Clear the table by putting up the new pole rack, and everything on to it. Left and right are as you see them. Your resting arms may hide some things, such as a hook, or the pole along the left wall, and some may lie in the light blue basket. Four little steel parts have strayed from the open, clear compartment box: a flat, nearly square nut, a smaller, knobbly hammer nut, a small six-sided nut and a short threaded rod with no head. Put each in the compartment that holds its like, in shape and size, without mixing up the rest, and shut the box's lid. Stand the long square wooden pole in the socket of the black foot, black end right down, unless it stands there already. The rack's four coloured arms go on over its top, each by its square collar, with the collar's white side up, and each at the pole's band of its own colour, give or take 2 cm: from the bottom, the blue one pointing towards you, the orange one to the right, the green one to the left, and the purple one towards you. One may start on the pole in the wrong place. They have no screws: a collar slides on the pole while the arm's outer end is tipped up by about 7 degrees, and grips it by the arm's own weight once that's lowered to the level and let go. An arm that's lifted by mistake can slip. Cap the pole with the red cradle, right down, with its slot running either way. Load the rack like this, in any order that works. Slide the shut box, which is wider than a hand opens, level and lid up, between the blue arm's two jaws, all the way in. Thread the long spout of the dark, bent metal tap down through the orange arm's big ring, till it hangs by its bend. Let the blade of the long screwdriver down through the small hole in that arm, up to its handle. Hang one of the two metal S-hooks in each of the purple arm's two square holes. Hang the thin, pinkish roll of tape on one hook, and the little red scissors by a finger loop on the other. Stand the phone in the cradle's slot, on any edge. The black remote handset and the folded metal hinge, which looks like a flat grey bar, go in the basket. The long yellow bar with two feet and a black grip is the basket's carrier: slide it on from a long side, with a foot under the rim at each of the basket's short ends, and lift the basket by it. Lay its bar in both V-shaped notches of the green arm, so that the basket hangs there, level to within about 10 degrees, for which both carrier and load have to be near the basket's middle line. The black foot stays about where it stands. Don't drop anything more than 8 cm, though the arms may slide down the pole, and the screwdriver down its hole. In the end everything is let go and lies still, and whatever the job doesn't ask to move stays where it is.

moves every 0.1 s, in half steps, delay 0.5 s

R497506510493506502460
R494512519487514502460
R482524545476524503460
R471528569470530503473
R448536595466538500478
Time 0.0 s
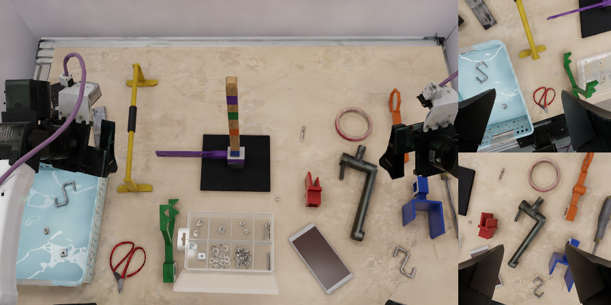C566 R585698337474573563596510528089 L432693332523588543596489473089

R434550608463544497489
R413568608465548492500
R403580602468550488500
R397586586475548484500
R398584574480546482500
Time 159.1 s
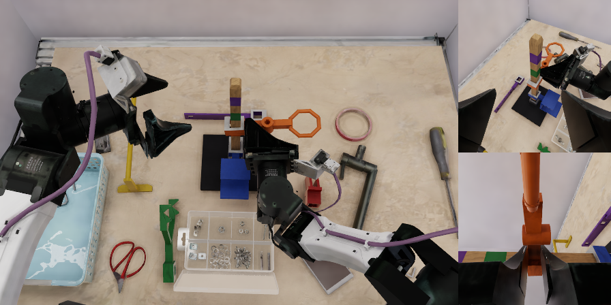C566 R511694351503502600512599498016 L477651339585518549550502413088

R500502500502498513490
R502502501503500518490
R502502501503500518490
R502500501505500518490
R504500499504500516490
R504502501504500514490
R504498501503500511490
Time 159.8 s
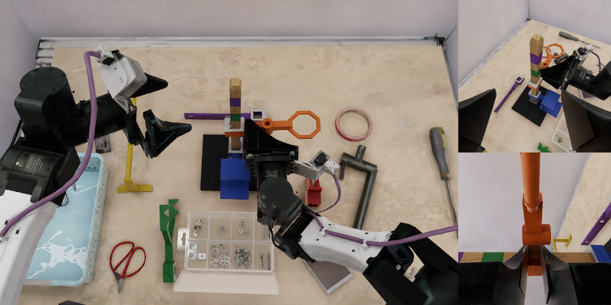C566 R511695351502502600509600498016 L477651339585518549550502413088

R502494501503500509490
R504494501502500507490
R504492501
R504492501
R501492502
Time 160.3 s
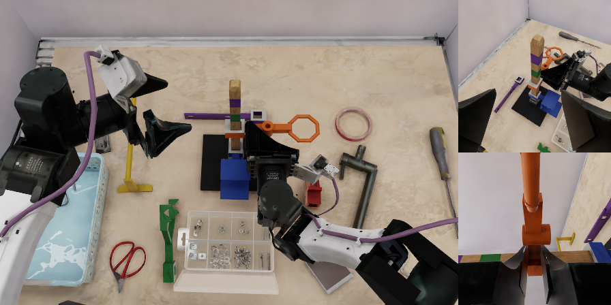C566 R511697351502501600502600499016 L477651339585518549550502413088

R501492502
R501492502
R502492501
R500492500
R500492500
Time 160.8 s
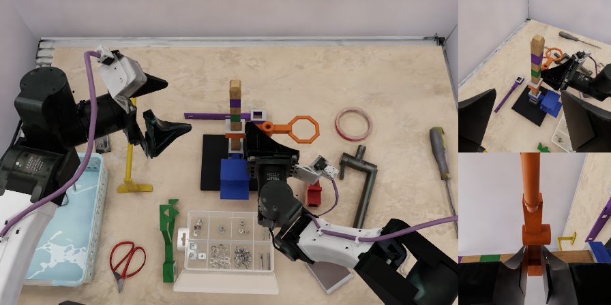C566 R511697351502502600501600498016 L477651339585518549550502413088

R500492500
R500492500
R500492500501500502519
R500492500501500502519
R500494500502500501518
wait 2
R500506500
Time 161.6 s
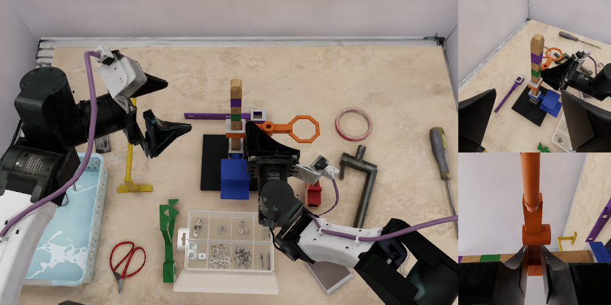C566 R511697351502501600500600499016 L477651339585518549550502413088

R500506500
R505506489497502495500
R511504478
R518506453
R526504433
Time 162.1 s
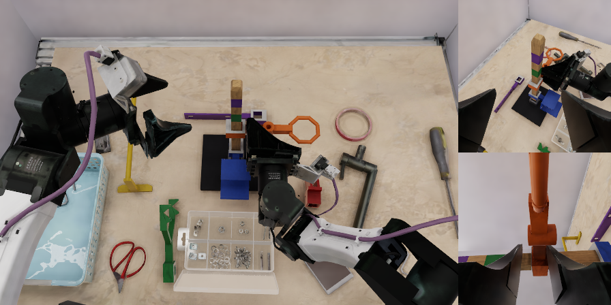C566 R511696351502500600498600500034 L477651339585518549550502413088

R523500432
R517496443
R512496468
R511500483
R507496490
R507496492
R505496491
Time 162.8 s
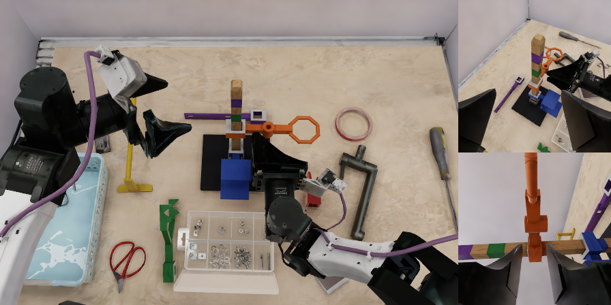C566 R514697342501501600499600499034 L477651339585518549550502413088

R505496491
R504496493
R504496495
hold
hold
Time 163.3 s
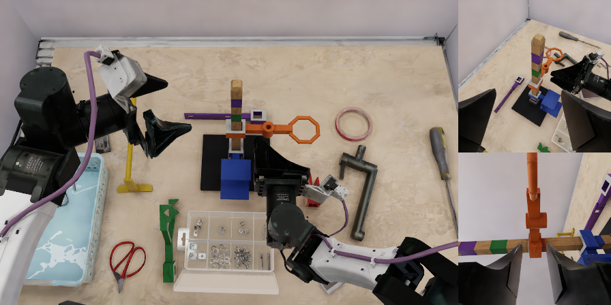C566 R515697341502501600500600499034 L477651339585518549550502413088

hold
hold
R494508492491494489500
R491516483484490476500
R484510464474482461500
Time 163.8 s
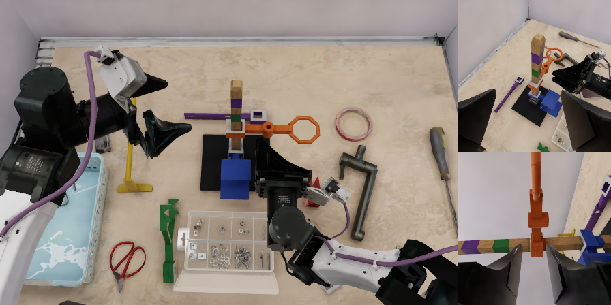C566 R516696340503500600500600500034 L477651339585518549550502413088

R478508448467474450500
R447526440459464435500
R417544442455456428500
R386582443451452419500
R375620437447450411500
R390632436451454414500
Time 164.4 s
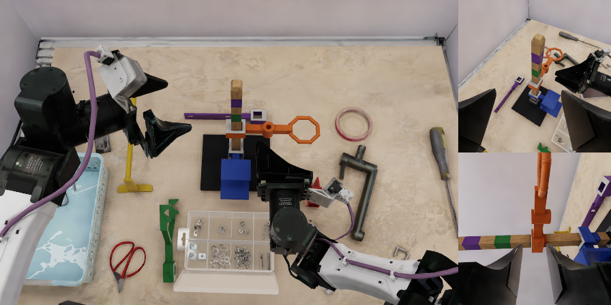C566 R515694335499506600509599494034 L477651339585518549550502413088

R409624435455458420500
R443598441465468435500
R459576448472474448500
R473566452476478455500
R478562456477480458500
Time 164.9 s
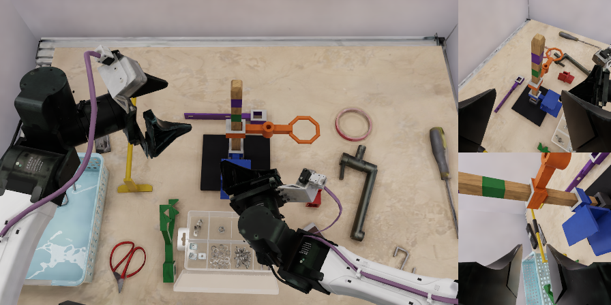C566 R494698325479531593547586482034 L477651339585518549550502413088

R480560456477480458500
R480558454477480458500
R485556452479480458500
R490556449479482458500
R495554448480482456500
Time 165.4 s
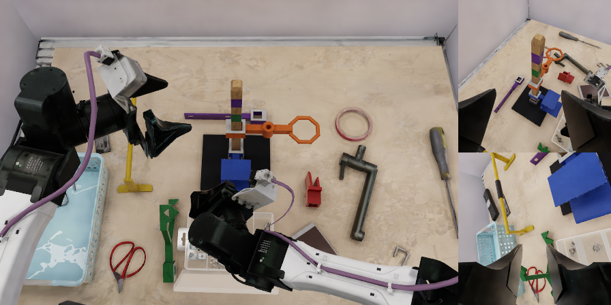C566 R484709315475552582572566480034 L477651339585518549550502413088

R499554448480482456500
R501550448480482456500
R508550446480484454500
R505544447480484454500
R502540446480484454500
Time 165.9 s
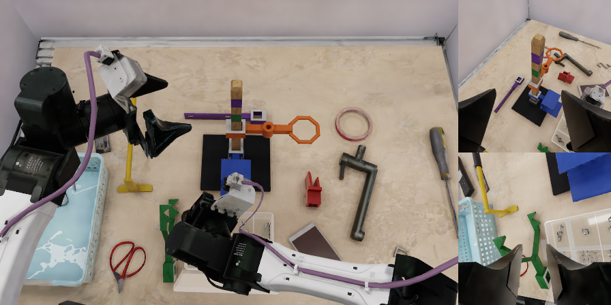C566 R480715307477564574586549484034 L477651339585518549550502413088

R498536449479484452500
R495532448479484450500
R483528451480484448500
R476526449480484448500
R473524457484486457500
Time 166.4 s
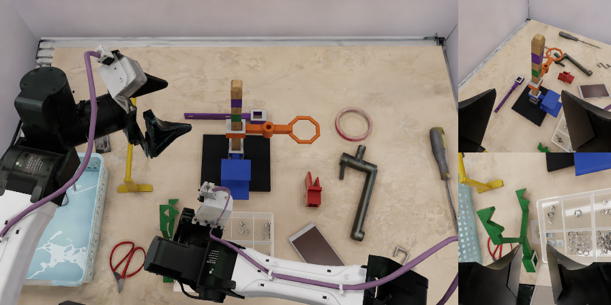C566 R476719298483574565595530491034 L477651339585518549550502413088

R479524466488490465500
R505524476490496470500
R518520489492498477500
R529520494496500480500
R528520496495502482500
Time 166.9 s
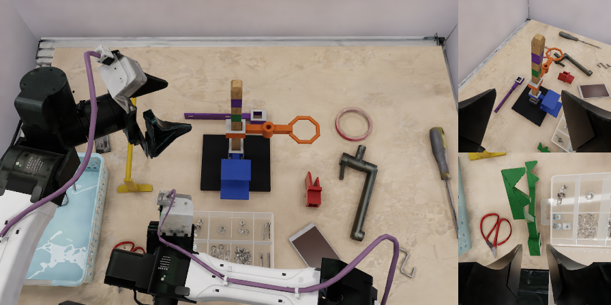C566 R464720290490581557599512500034 L477651339585518549550502413088

R524518497496502486500
R521518498496502486500
R515516498497502489500
R511514499498502493500
R504510501
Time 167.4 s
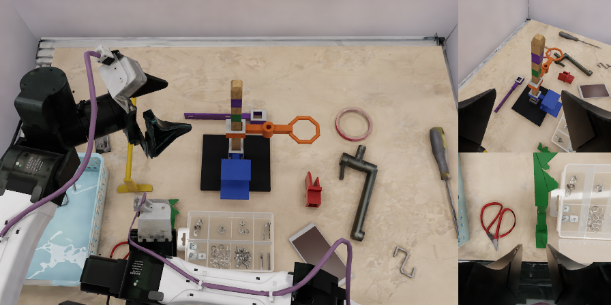C566 R462720288494583555600505503034 L477651339585518549550502413088

hold
hold
hold
R496508505
R491516510501500504500
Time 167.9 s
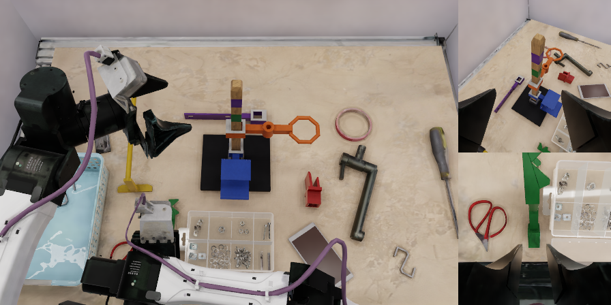C566 R465723287499585553600499503034 L477651339585518549550502413088

R489530516
R488544519
R488546526503500505500
R487548530
R487548530
R488548528
R491544524502498501500
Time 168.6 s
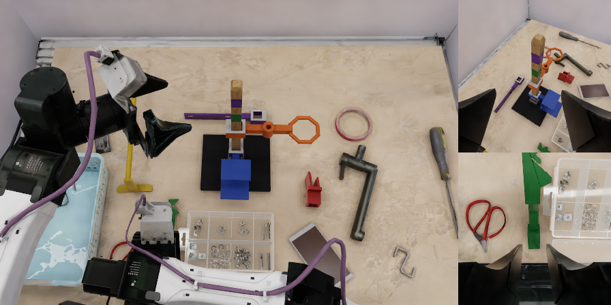C566 R465726287499585553600499503034 L477651339585518549550502413088

R496542522
R495530515
R497520510
R494510507
R496508507
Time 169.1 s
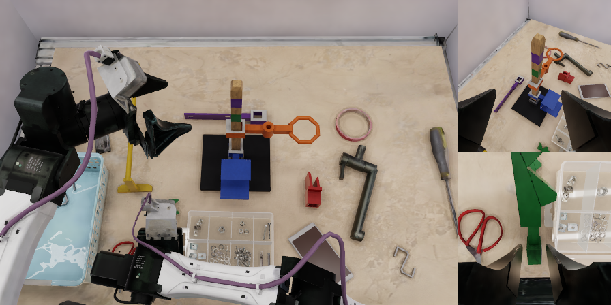C566 R465734291499585553600500501034 L477651339585518549550502413088

R496508505
R498508506
R498508506
R500506506
R499504504
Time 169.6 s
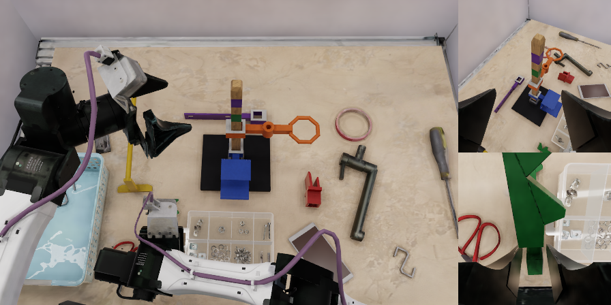C566 R465736293499584554600500501034 L477651339585518549550502413088

hold
hold
hold
R501500498500502500466
R501498498500502500466
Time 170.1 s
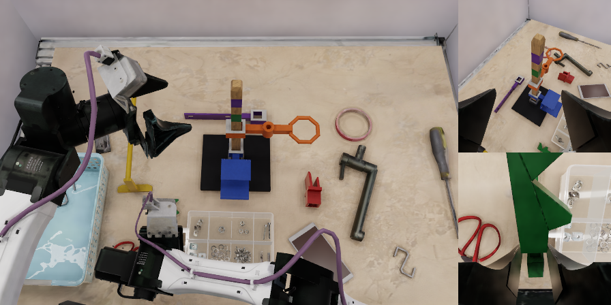C566 R464737293498584554600500502034 L477651339585518549550502413088

R500498500500502500477
R500498500500502500485
R501498498500500500485
R501498498500500500485
hold
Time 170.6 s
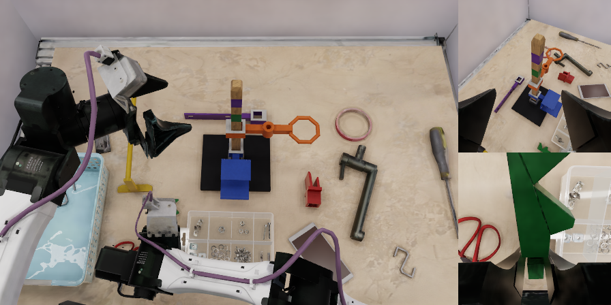C566 R464738293499584554600500502016 L477651339585518549550502413088

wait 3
L487510502493492502500
L476518503489482503500
L448534499477466506500
L423546494471452508500
L388566477461434511500
L365578464456422516500
R506486500501500498490 L350594444451412517500
R511474499500500494490 L339604431448406520500
R509444505502494494490 L340612414448406520500
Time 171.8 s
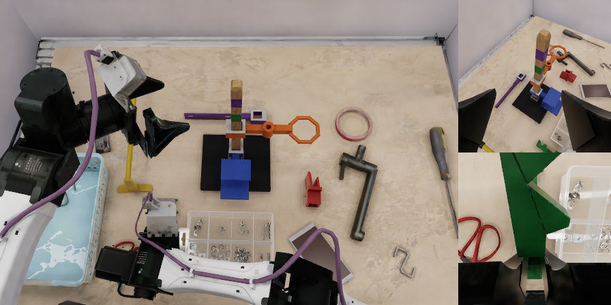C566 R464738293499584554600500502016 L473654340580522556558498419088

R501414511506486495490 L341610402448406520500
R496380534516464496490 L354602396452414519500
R498352556527444493490 L365596393456420520500
R513322581541430489490 L389580402463432518500
R519286604554424493490 L409570412470444516500
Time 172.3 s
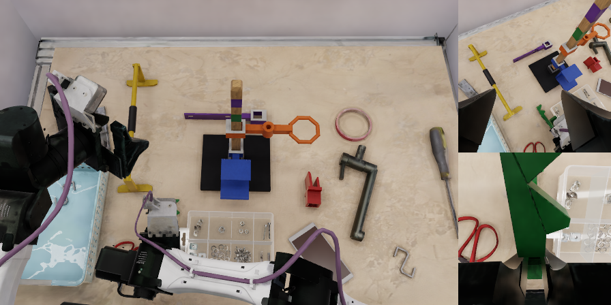C566 R466736293501585553600497502016 L448666331543544579589491456088

R529264613564424494490 L434552434478458512500
R540266610570428490490 L452540452483468507500
R551278603573438480490 L469528472488480505500
R555292596575444474490 L480520484491486503500
R568298587576454470490 L486518490493490502500
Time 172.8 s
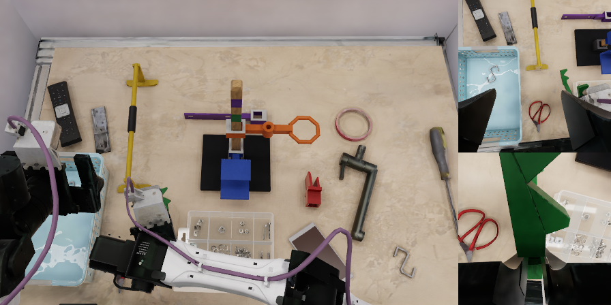C566 R466719300491581558595488530016 L427679314503562578600497499088

R578298580576460469490 L490514493493492502500
R587294572576470470490 L492514493496494501500
R590292562575478472490 L492514493496494501500
R579310557573486474490 L493512494496496501500
R570330552568490475490 L495506496
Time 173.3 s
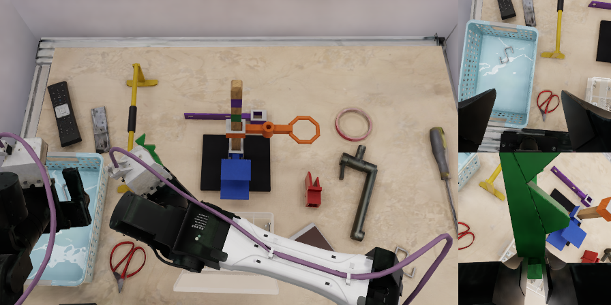C566 R476686316473561575574463557016 L422682309492566575600500510088

R549360552563496477490 L497502497
R536380553557500477490
R523398549551502482490
R518408543548504487490
R512420537542504492490
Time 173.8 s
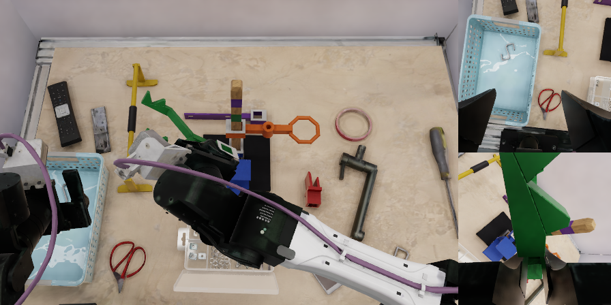C566 R490658327470538588552429548016 L421684308491568573599501512088

R509428534539504497490
R507432531535504500490
R503438532534506500490
R500448534532506497490
R494454534532506497490
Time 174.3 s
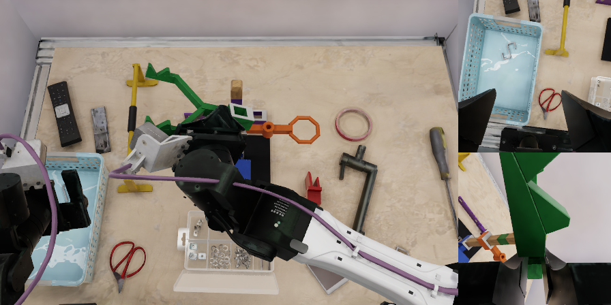C566 R494649335474522594534411530016 L421684308490568573599501513088

R489468536531506495490
R487472536529508494490
R490476534529508494490
R492474533528508496490
R498480529526508497490
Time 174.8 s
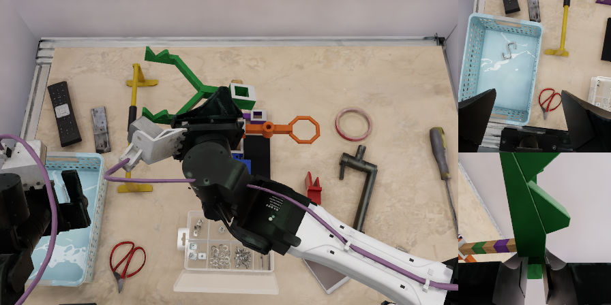C566 R494644341476510597526405517016 L421684308490568573599501513088

R500484527523508499490
R501480517518506503490
R503474509515504507490
R505472504513502512490
R506472502511500512490
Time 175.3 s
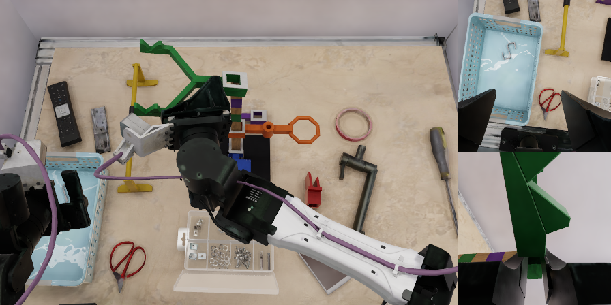C566 R490647347480503598514401506016 L421684308490568573599501513088

R506472502511500514490
R506476502509500513490
R506476502509500511490
R504480501507500511490
R502484499506500508490
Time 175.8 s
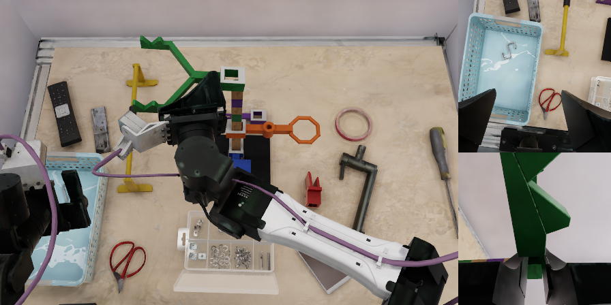C566 R490647349483500598510401502016 L421684308490568573599501513088

R501486498505498506490
R501492498
R501496498
hold
R501496498
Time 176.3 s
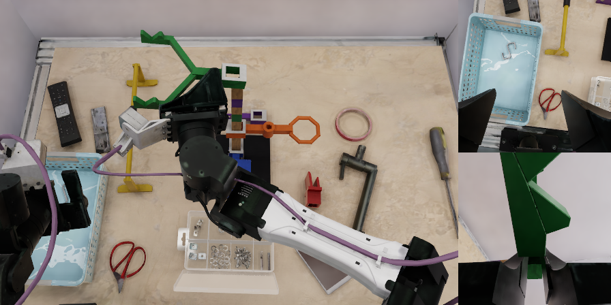C566 R491645349483496599514401498016 L421684308490568573599501513088

R501496498
R501496498
R501496498
R502496499
R501496498
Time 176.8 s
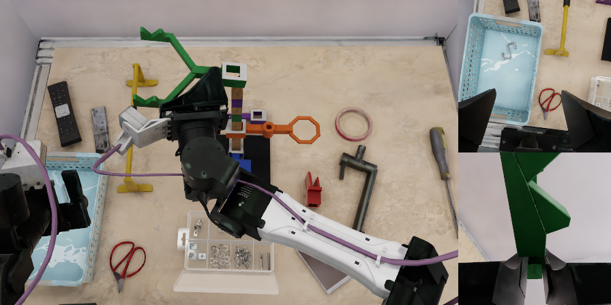C566 R491645349483494598515401497016 L421684308490568573599501513088

R501496498
R501496498
R504500499
R509504498498500501490
R513506498
R517506499
R515502498
R511498499
R507496498
R505498497
R505496497
R504496499
R504496499
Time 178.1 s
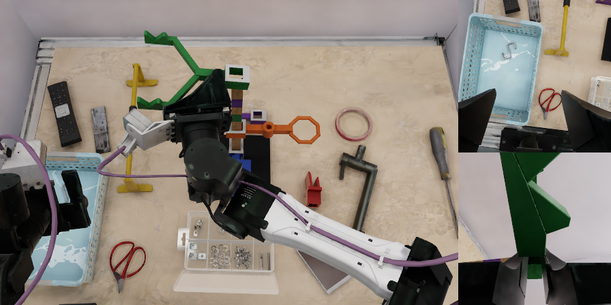C566 R492646349484496599514401498016 L421684308490568573599501513088

R502496499
hold
hold
hold
hold
R500508500499502496490
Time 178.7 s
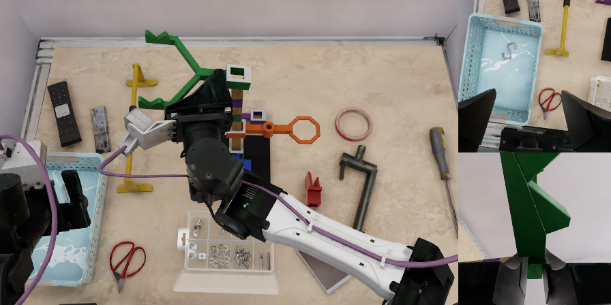C566 R493646349483495598516401498016 L421684308490568573599501513088

R499514502497502495490
R498522501497502495490
R498528501
R498534501
R498532501
R498528501
R498524501501500502490
R497530503500500500490
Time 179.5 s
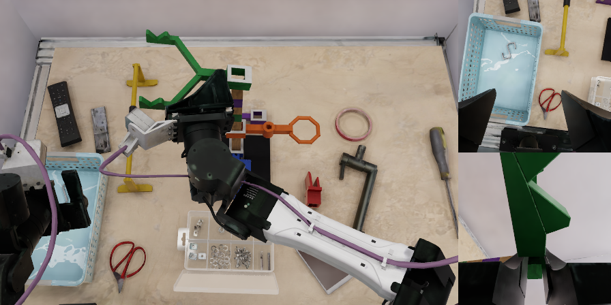C566 R493647349483496599515401499016 L421684308490568573599501513088

R497538503497500497490
R496538505
R494538505
R494544507
R491556508
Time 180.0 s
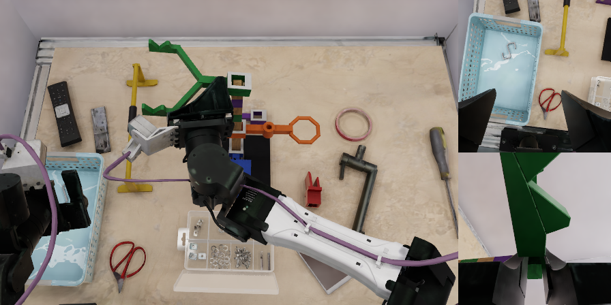C566 R493653349483498599513401500016 L421684308490568573599501513088

R491566508496502499490
R489570509
R486576511
R486586512495502496490
R483594514493502494490
